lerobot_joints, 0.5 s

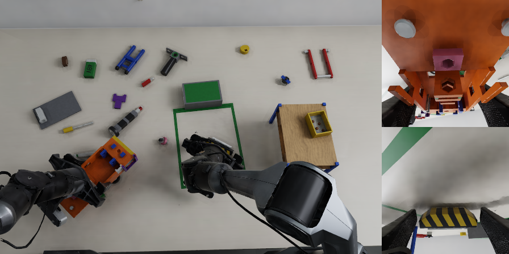R joints 57 121 -61 -54 48 -52, 302 -79 17, 53 -29 -80, 49 87 1, 94. L joints 5 79 -19 -54 27 -87, 221 237 68, 37 -33 -87, 68 73 1, 80. Camera 3 3 850, 41 -1 -91, -2 -100 0
{"right_j1.pos": 57.3, "right_j2.pos": 120.6, "right_j3.pos": -61.5, "right_j4.pos": -53.8, "right_j5.pos": 48.1, "right_j6.pos": -52.3, "right_grip.pos": 94, "left_j1.pos": 4.6, "left_j2.pos": 78.8, "left_j3.pos": -19.0, "left_j4.pos": -53.9, "left_j5.pos": 26.6, "left_j6.pos": -86.5, "left_grip.pos": 80}

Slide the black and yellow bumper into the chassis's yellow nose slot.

{"right_j1.pos": 56.8, "right_j2.pos": 120.8, "right_j3.pos": -61.9, "right_j4.pos": -53.5, "right_j5.pos": 48.5, "right_j6.pos": -52.1, "right_grip.pos": 38, "left_j1.pos": 4.6, "left_j2.pos": 78.8, "left_j3.pos": -19.0, "left_j4.pos": -53.8, "left_j5.pos": 26.6, "left_j6.pos": -86.5, "left_grip.pos": 39}
